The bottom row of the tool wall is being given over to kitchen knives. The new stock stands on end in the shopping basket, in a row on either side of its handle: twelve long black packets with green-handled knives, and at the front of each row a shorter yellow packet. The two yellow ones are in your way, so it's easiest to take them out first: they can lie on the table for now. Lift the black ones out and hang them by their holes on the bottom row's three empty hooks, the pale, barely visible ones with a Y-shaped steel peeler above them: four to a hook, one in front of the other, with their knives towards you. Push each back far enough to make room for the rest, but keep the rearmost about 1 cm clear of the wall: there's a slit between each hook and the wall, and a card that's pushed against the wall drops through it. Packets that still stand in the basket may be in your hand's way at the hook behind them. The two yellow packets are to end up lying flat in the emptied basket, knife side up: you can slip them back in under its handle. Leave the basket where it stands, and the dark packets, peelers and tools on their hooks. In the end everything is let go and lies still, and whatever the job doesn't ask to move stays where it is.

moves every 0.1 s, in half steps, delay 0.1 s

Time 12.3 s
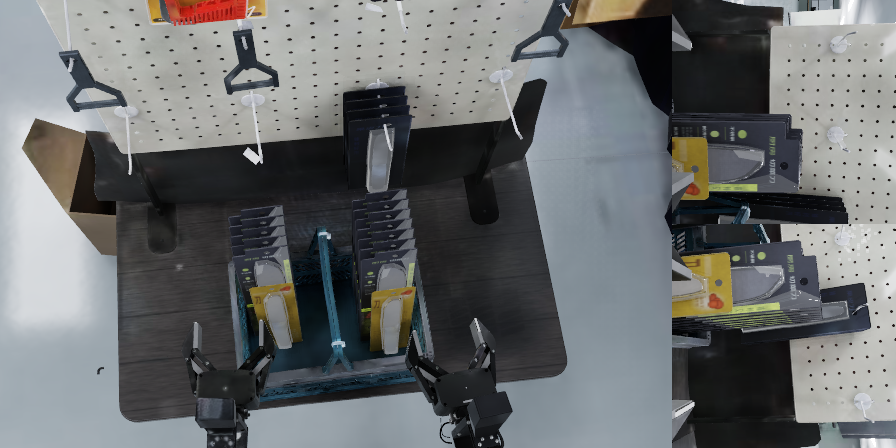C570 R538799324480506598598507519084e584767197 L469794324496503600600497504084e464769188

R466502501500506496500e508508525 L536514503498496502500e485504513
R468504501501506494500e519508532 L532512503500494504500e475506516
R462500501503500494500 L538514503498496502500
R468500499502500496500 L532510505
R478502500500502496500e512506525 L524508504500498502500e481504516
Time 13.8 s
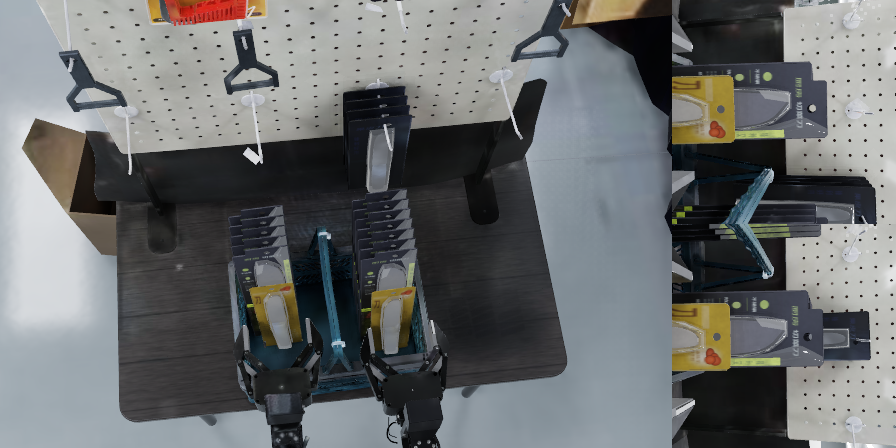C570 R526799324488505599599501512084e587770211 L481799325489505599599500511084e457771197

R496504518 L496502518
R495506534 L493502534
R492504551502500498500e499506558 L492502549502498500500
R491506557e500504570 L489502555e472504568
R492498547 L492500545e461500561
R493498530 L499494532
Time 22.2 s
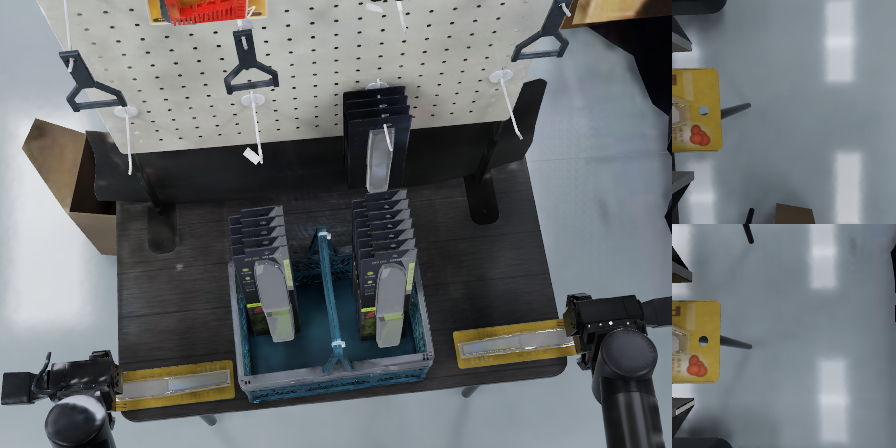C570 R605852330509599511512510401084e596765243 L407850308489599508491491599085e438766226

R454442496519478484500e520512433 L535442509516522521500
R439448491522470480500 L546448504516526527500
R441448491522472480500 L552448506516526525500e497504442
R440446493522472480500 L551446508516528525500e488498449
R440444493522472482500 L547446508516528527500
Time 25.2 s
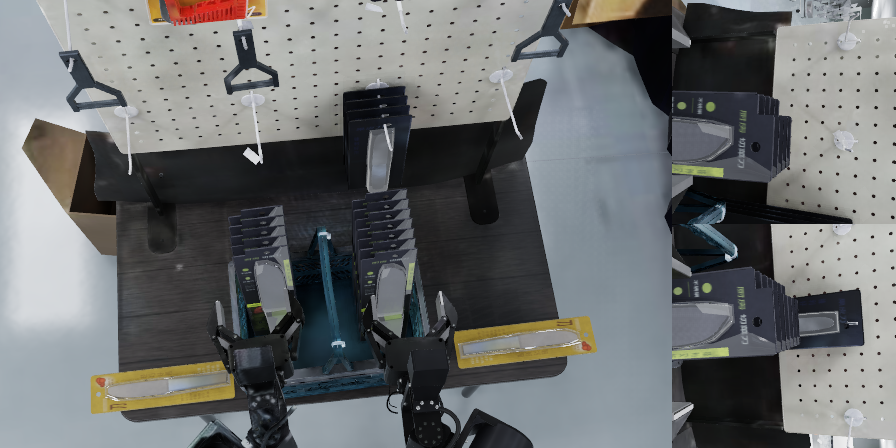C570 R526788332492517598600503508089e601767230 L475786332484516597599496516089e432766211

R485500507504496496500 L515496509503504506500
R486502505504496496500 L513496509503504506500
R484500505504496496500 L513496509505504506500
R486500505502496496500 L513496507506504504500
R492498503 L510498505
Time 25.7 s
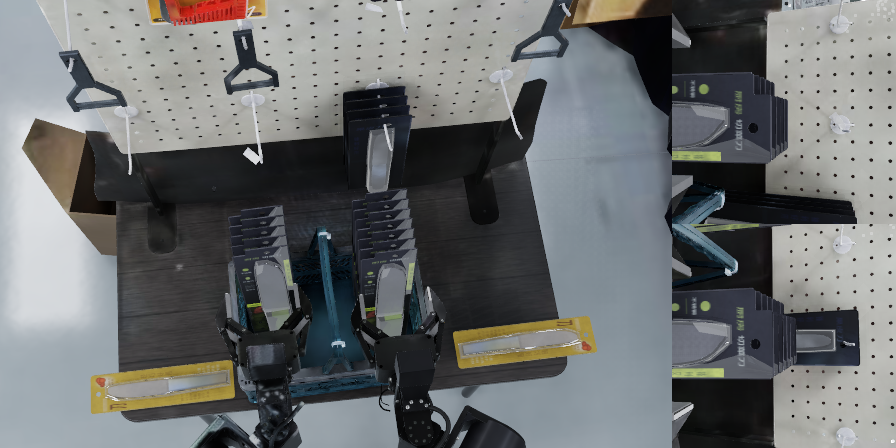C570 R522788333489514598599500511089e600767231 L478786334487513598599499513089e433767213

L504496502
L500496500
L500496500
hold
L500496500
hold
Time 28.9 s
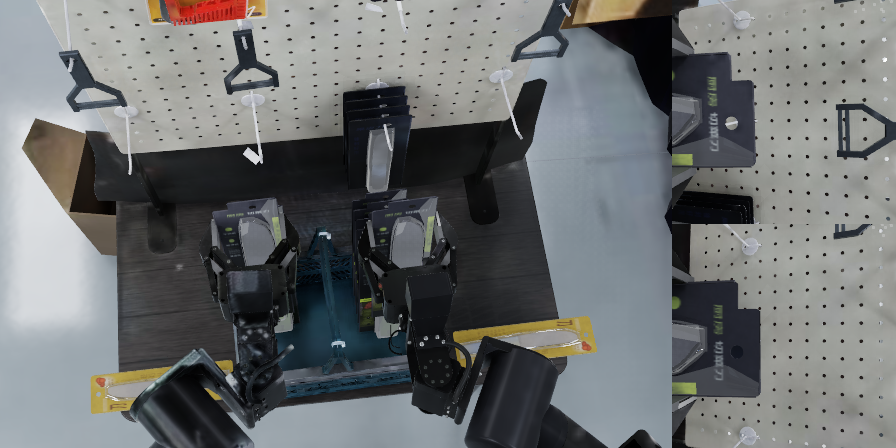C570 R528743345488514598599500512078e601763247 L472741344489514598599500511078e429762228

R561492513 L452478500
R559504511502502500490 L448494500
R563508515504500500490 L438502499504500498490
R573514518 L428508500e468490455
R568522526504502498490 L429518504502500500490
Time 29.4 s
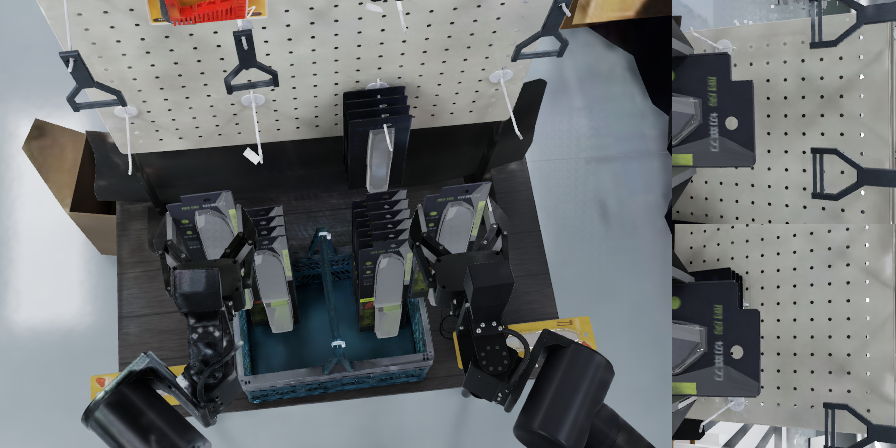C570 R542743349488511599599500512078e611759243 L460740344490512599599499510078e422759224

R563528536506502499490 L427518512504498502490
R553532535 L431520512504496502490
R547532540504502500490 L442524519506498501490
R540534550508502501490 L447530528508498501490
R540542552506502499490 L449536532506498503490
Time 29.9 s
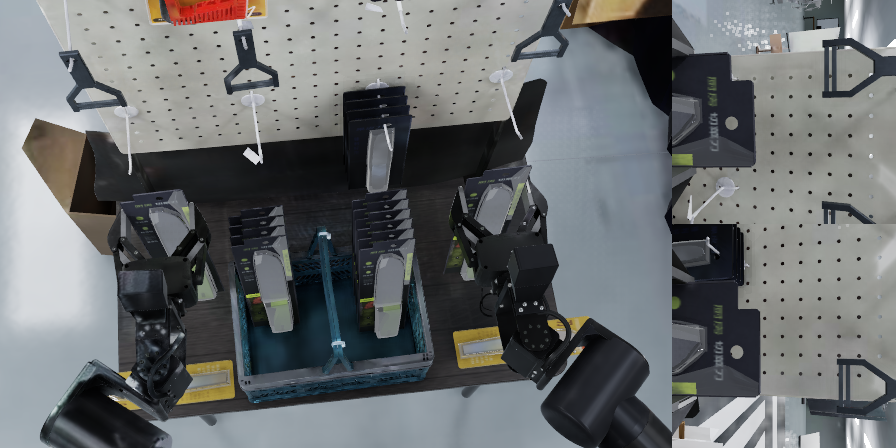C570 R555750359489505599599499511078e616757240 L446745349490506599599498510078e418757218

R534542553506502499490 L457538538508500503490
R531538555508502501490 L462538543508500501490
R528536549 L468538541506500501490
R521526534504500500490 L478522528506498501490
R512520525 L486520523
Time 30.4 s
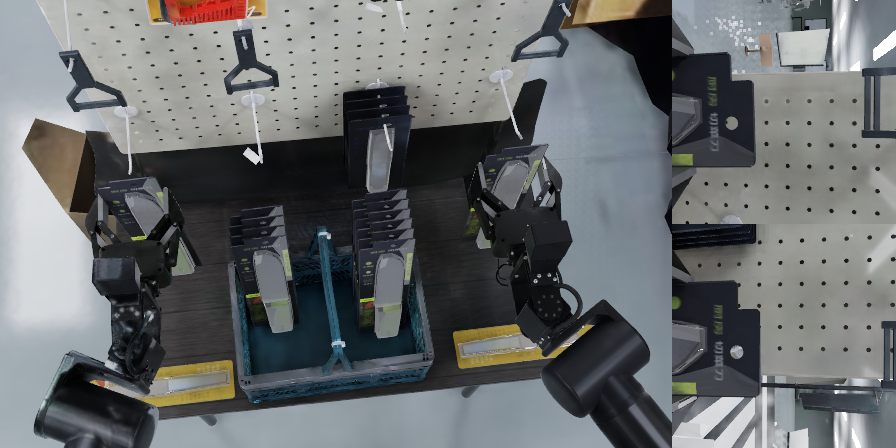C570 R563759371490500599599498510078e613758242 L437754358490501599599498510078e420759220

R506524523 L492522519504500500490
R504524520 L492522517
R504516518502500500490e480510504 L493518515
R503514514e482510502 L495512514
R505512510 L497508512504500502490
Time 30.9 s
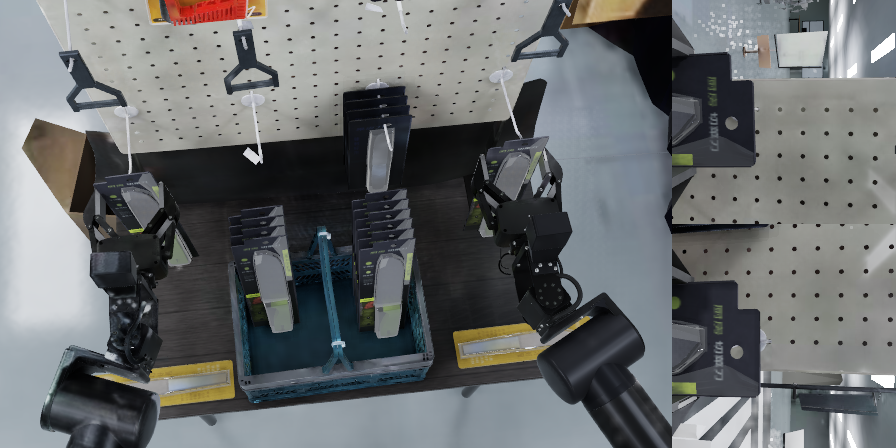C570 R564765375489500599599498511078e610760244 L435760362490500599599497510078e423760223

R505508510 L497508510
R503506510504500500490 L497510508
R501508510 L497508508
R499512508 L499506508
R500504504 L501500506
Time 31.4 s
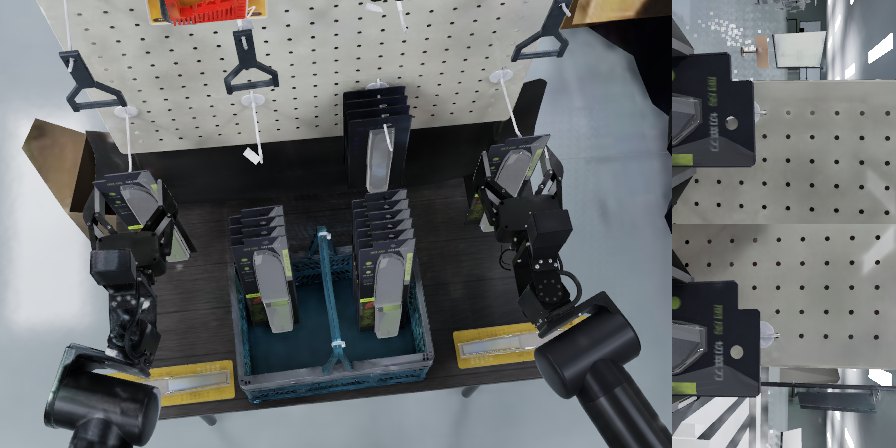C570 R565768378490498599599498510078e608760245 L434762363490499599599498510078e424761224

L502496502
R498496500 L502496500
R498496500
hold
hold
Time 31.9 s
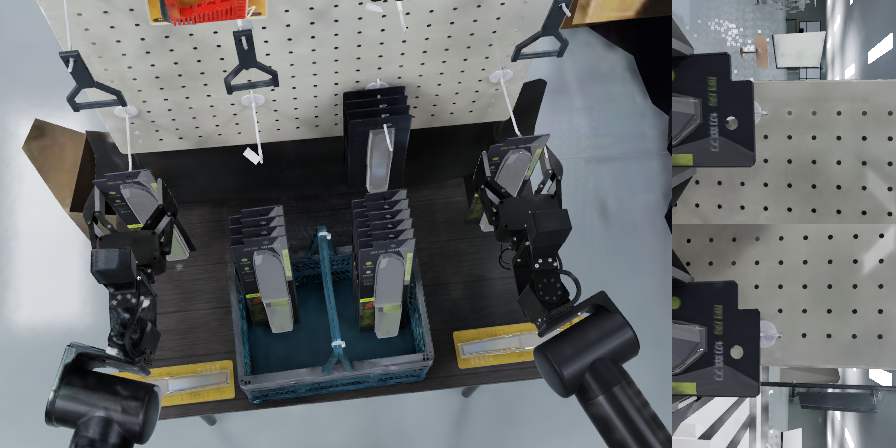C570 R565768378490498599599498510078e607760245 L434762364490498599599498510078e425761225

hold
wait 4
R498504504 L499502506
R495508510 L499504512
R495512514 L497506514
R497510514 L497506514
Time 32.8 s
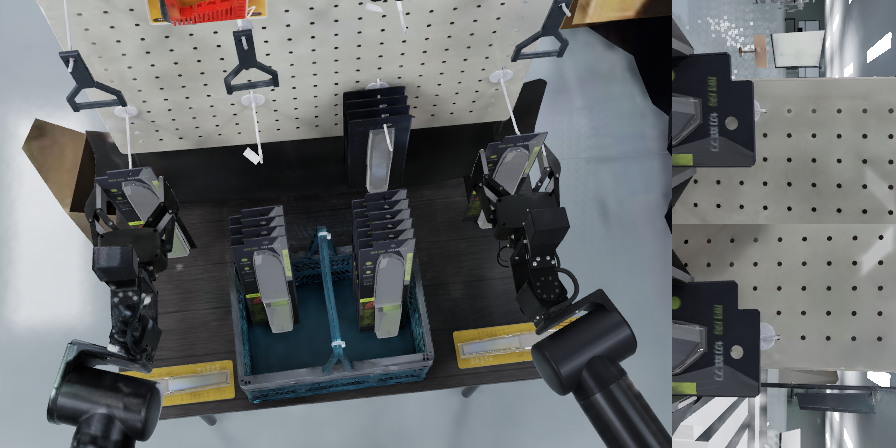C570 R564768379489498599599498511078e606761246 L434763365490498600600498510078e426761227

R497510516 L496510518
R496512518 L494512520
R496514522 L494512522
R498516524 L494510524
R495508532 L493508534
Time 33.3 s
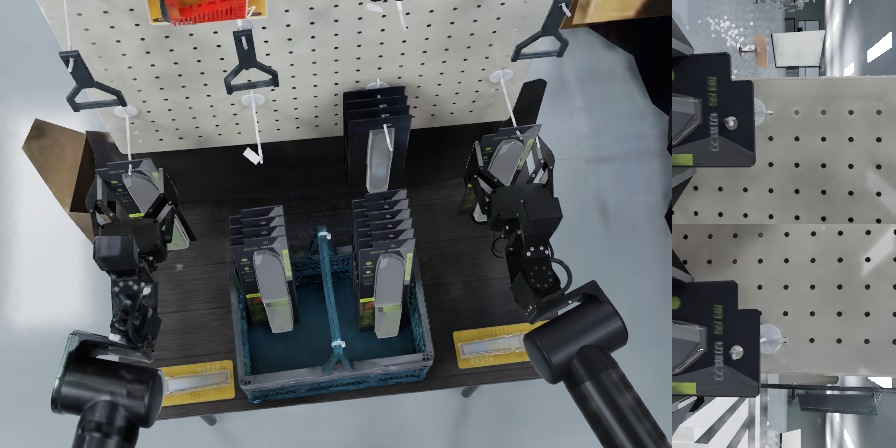C570 R563771384489498599599498511078e602760251 L433765370490498600600498510078e428761231

R493502540 L490506541
R490496545 L490502545
R492496543 L490500545
R496496528 L493500530
R496498524 L494500524
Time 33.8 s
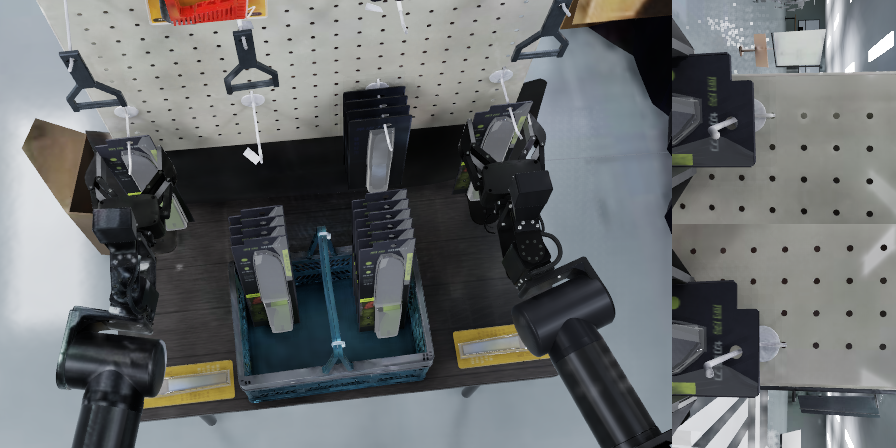C570 R561770393489498599599498511078e596759258 L431766379490498599599498510078e431759240

R496502526 L496502526
R494500526 L496500526
R496500520 L496498520
R497502516 L495500516
R497500514 L495502516
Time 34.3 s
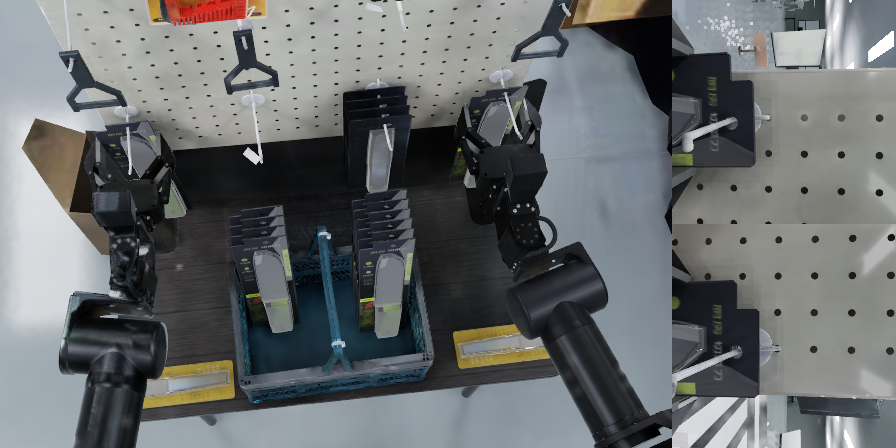C570 R560770399489498599599498511078e593757263 L431767384490498600600498510078e434758245

R497500514 L497502516
R497500516 L497502516
R499502514 L497500514
R499502508 L497500508
Re507494507
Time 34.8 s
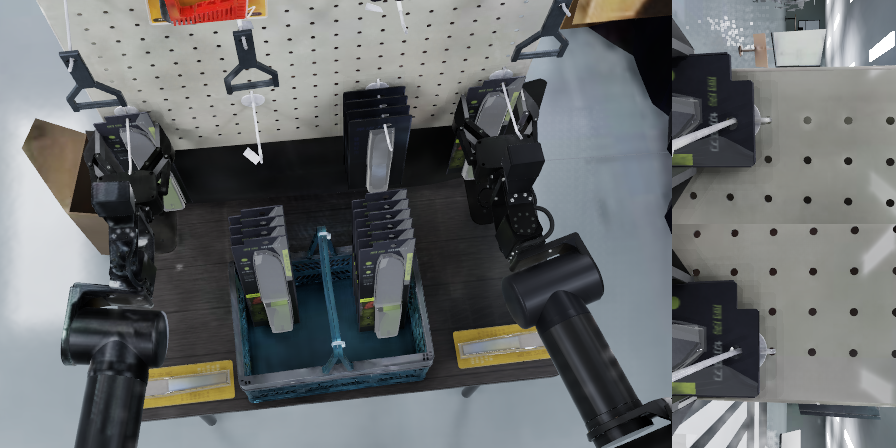C570 R559769402489498599599498511078e591756265 L430767388490498599599498510078e435756248

Re508494505
hold
R502504500
R504504500
R502502500
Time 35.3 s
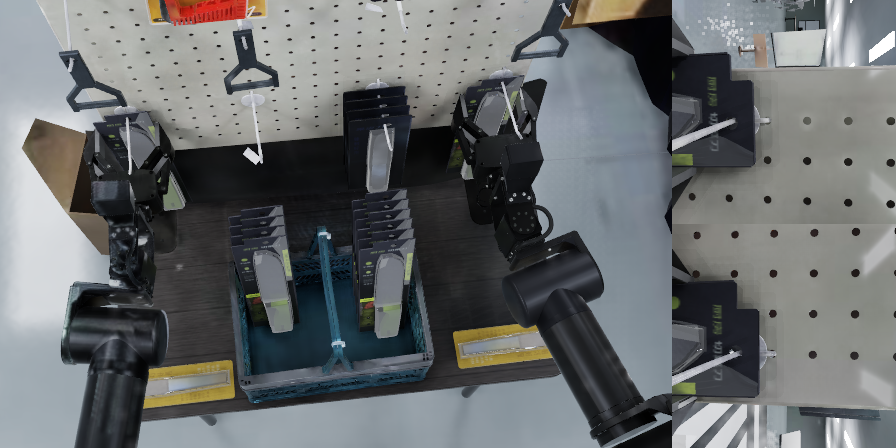C570 R559769402489498599599498511078e591755266 L430767388490498599599498510078e435756249

hold
hold
R500500500500502500514 L500500500502500500514
R500500500500502500513 L500500500502500500514
R498500500500500500511 L500502500500500500512
hold
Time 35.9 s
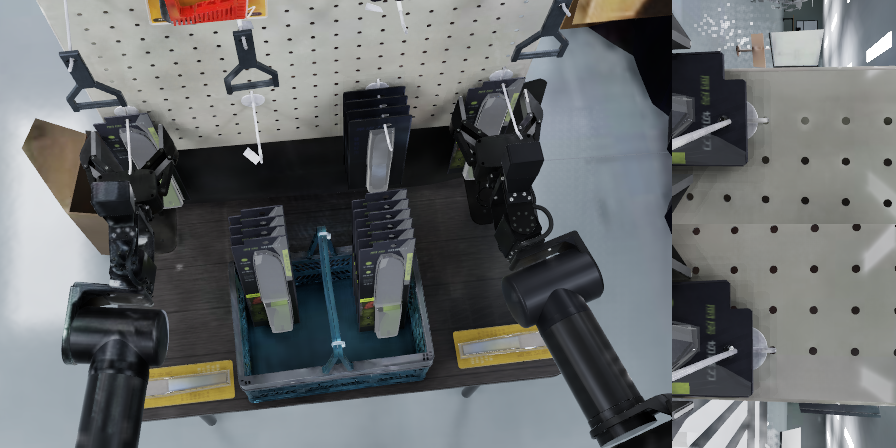C570 R560769402490498599600498510090e592755265 L430767388490497599599498510091e435757248

hold
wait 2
R500502472 L502502474
R501504444 L506504450
R498516428496500500500 L514514435496500498500
R490518425494500499500 L520520433494500497500
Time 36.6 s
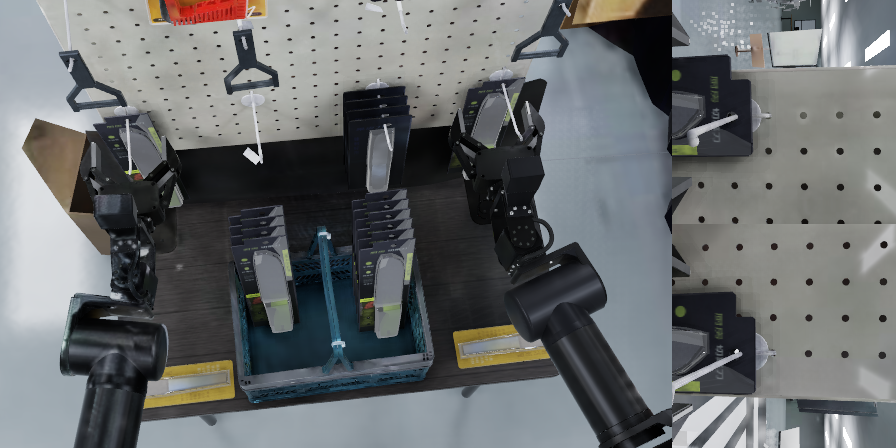C570 R559770393491498600600498509090e596758260 L432767380490498599600499510091e433759242

R486516425494498499500 L524520432
R490514451 L514516455496500498500
R490516451496500500500 L516518455494500497500
R487514439494500499500 L521514446496498498500
R482522426494498499500 L528522434494500497500
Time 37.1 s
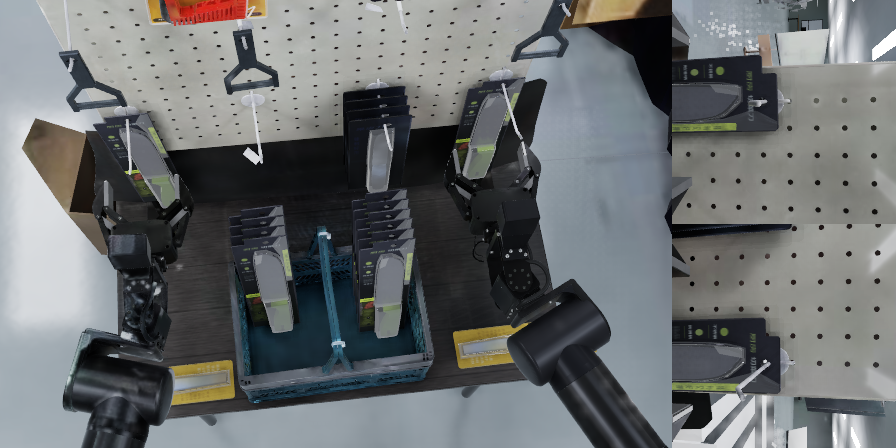C570 R556772378490502599599498510090e603761249 L437770367490500599599500510091e429762229

R488514451 L520520456494500497500
R488516451496500500500 L518516455e501508460
R489514439494500499500 L523518446496500498500
R482522426494498499500 L528524436494500499500
R488516449 L518516455
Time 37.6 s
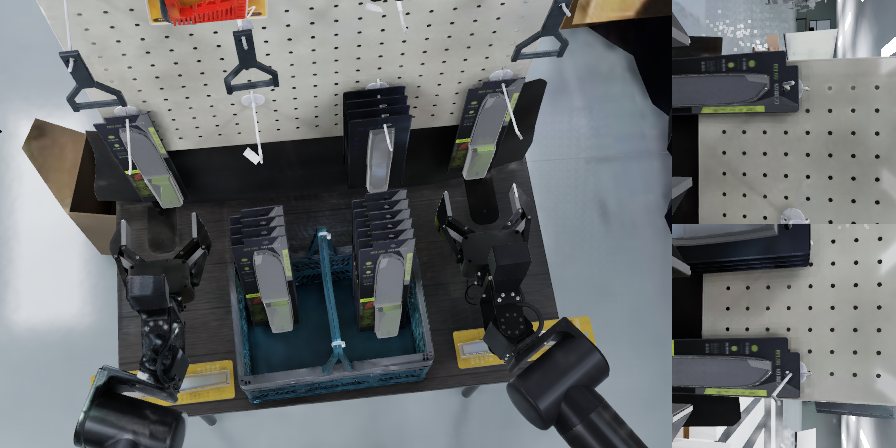C570 R553776363490506599599498510090e608762239 L443775354490504599599499510091e428764217

R488514451496500502500 L520514458496500500500
R487512441494500501500 L525516448494498499500
R480520426492498499500 L531522438494500499500
R488516451e501504462 L522516458
R478516458e489510467 L531518467496500500500
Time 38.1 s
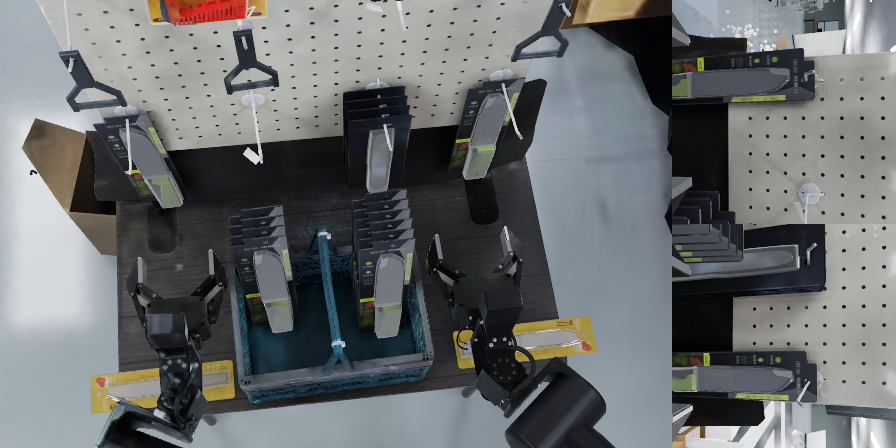C570 R549779350489510599599499511090e610763231 L449778342490508599599499510091e428764208

R466516453496502502500 L545516466496498502500
R460518448494500501500 L551518466
R449516463 L558518481496500498500
R438516477496500500500 L565516494
R433518480 L568512498496502500500
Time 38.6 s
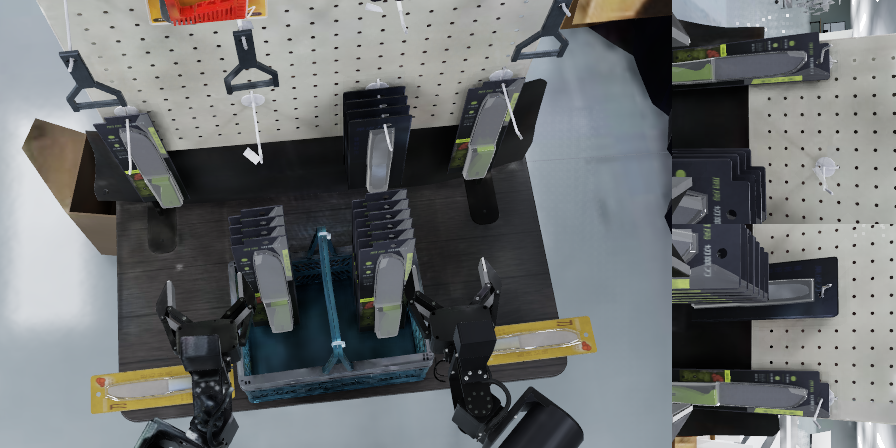C570 R538783341490513599599499510090e605765226 L462782337489511599599499512091e432766205

R459510490 L540508501
R468510495 L532504503e530512505
R468508497498500500500 L532504505e534514505
R464508495 L534508503
R472506498 L526508504
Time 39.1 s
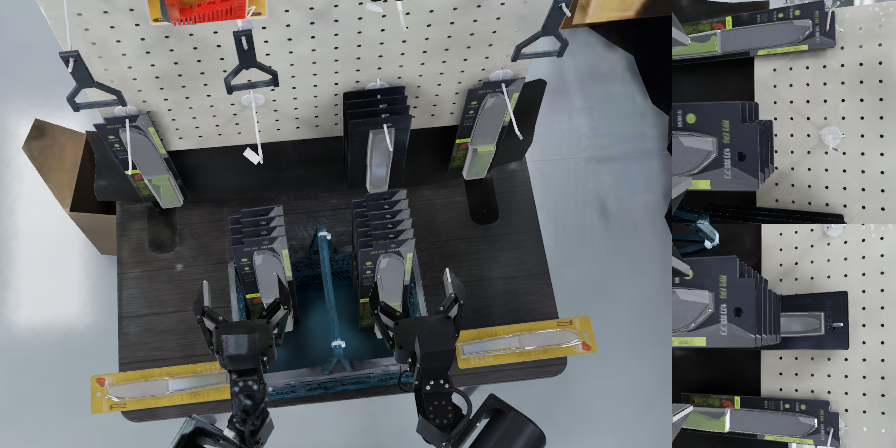C570 R528785339489514598599500511090e598768227 L471784337489512599599500511091e439769207

R478508498 L522504504498498500500
R482506498498500500500 L518502504
R486506499 L516500501
R486504499 L514502501
R486504499 L514504501
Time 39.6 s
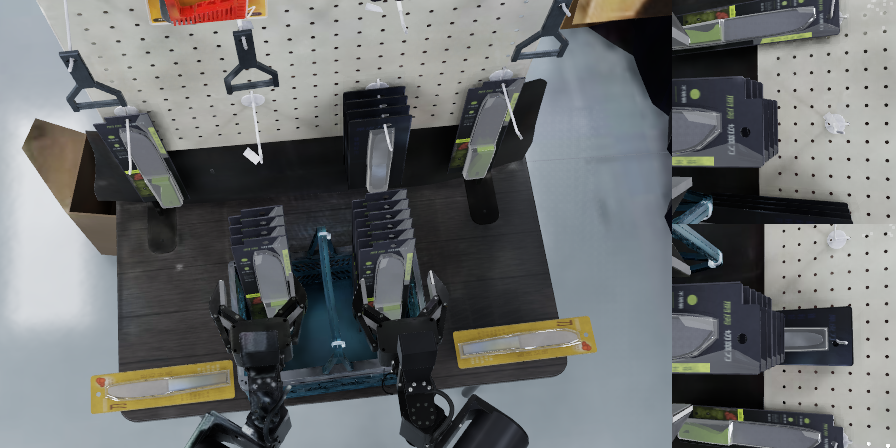C570 R523786338489514598599500511090e594769228 L476785338489513598599500511091e442770209

R486504499 L514502503e495498514
R492504499e503498514 L508502503e491498513
R498504500e507496513 L504502502
hold
hold
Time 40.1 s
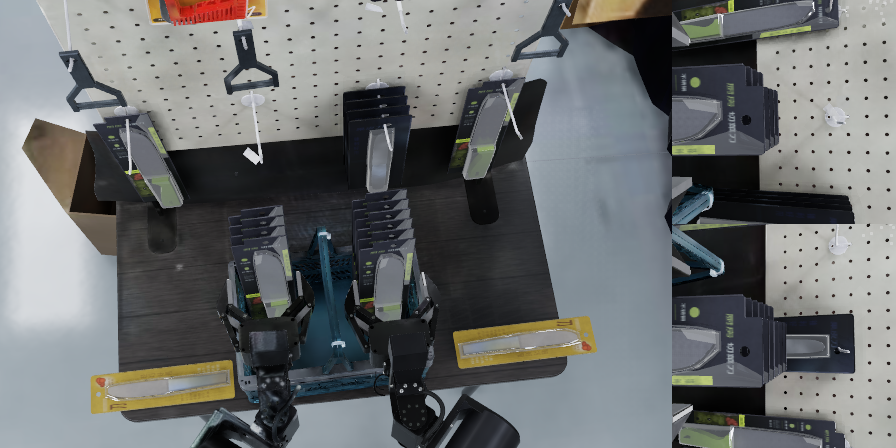C570 R521786338489514598599500511090e594769229 L478785338489512599599501511091e441770210

hold
hold
hold
hold
hold
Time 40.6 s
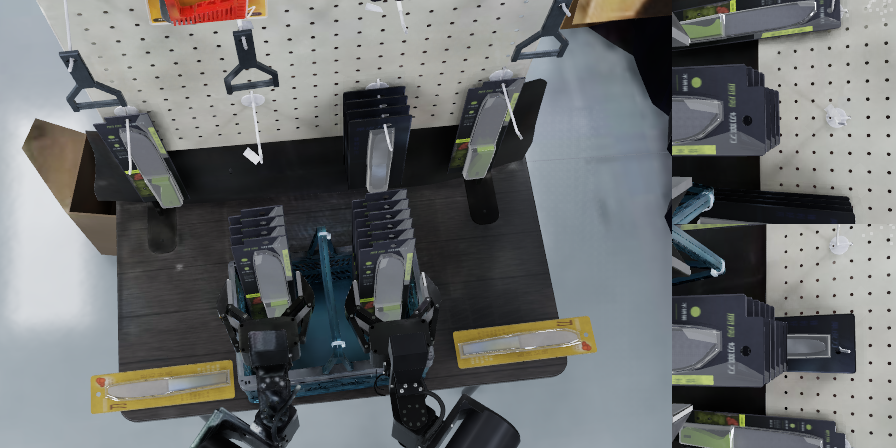C570 R521786338489514598599500511090e593769230 L478785338488513598599500512091e442770211

R499502512 L499504512
R500504526 L496506526498500498500
R497504538 L497506538
R498504544 L492504543
R497502534 L495502534
R498500524e502494526 L496500524
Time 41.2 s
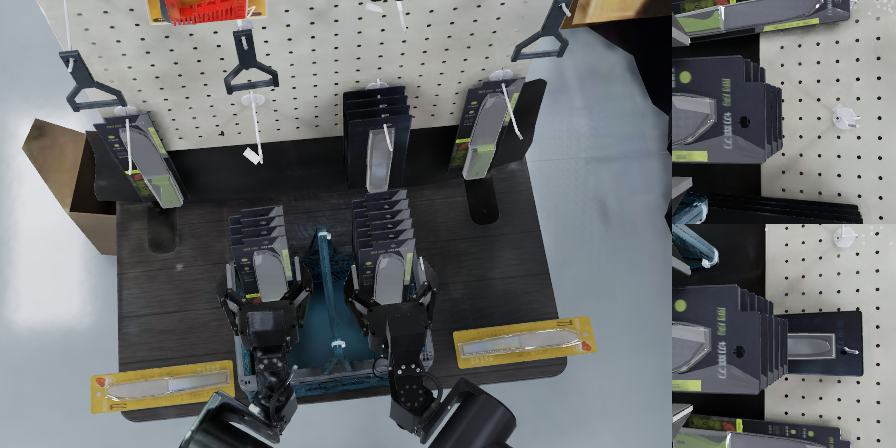C570 R521788346489515598599500511090e591769234 L477787346489514598599500512091e443770216

R497500510498500500478e506494519 L499498512500500498478e490496517
R500498504500498498478 L497498506500500500478e489496511
R498498500500498500483 L500498502500500502484
R500498500500500500491 L502498500500500500492
R500498500500500500491 L500498500500500500492
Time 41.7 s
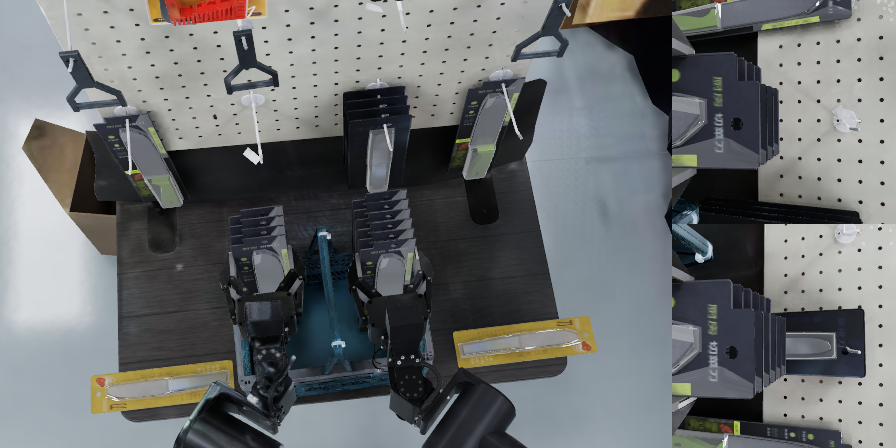C570 R521788347489515598599500511078e592768237 L476787348488514598599499512078e442769218

R498498500500500500491 L500498500500500500492
R498474500 L500478500
R498448500 L500456500
R502406504 L498416502
R502382504 L498388502
R502364504 L498370504
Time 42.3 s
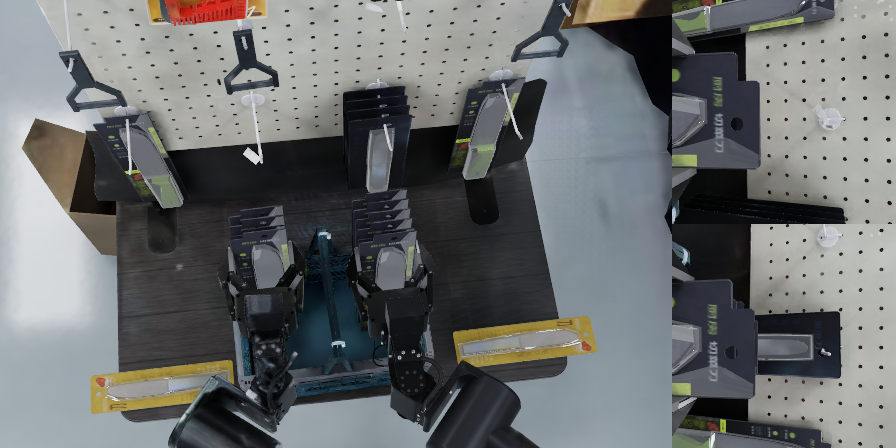C570 R520771347489517598599499511078e593767241 L477772347488516598599500512078e440768221

R500364504 L498372504
R504370504 L496374504
R507372507 L496372504
R531400511 L480390502506500499490
R553424515506502503490 L466408503508500499490
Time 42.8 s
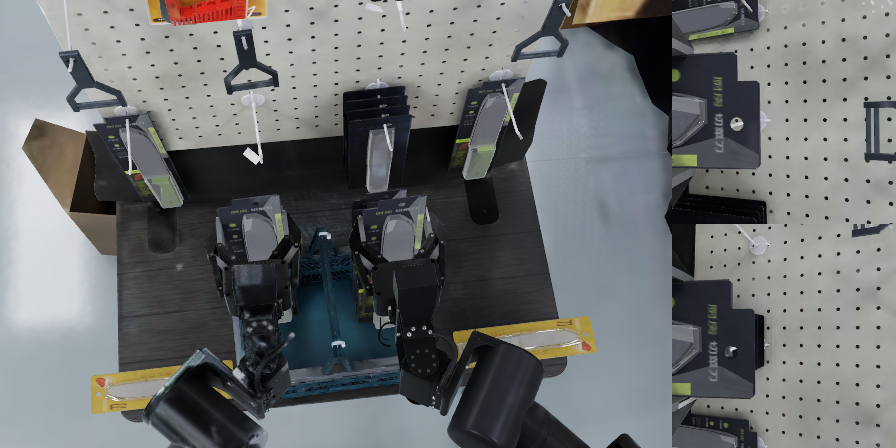C570 R522745347488516598599500512078e595765247 L476747347489515598599499511078e437766227

R571468516506502501490 L446450501
R575490516e563484485 L440476501
R577508515502502498490 L436492501502500500490
R549502510 L458496498
R547510514504502500490 L454502500504498500490
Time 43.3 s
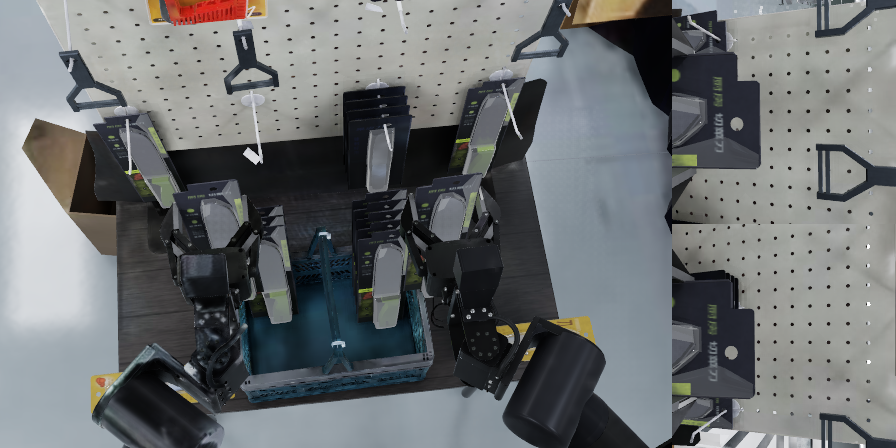C570 R539742351490513599599499511078e605761246 L462740348488513599599500512078e431764226

R554516521 L444510501
R574528528504504498490 L423518503502498500490
R547518518 L450512502
R538526525502502498490 L457518508502500500490
R539530537506500501490 L456524518506502499490
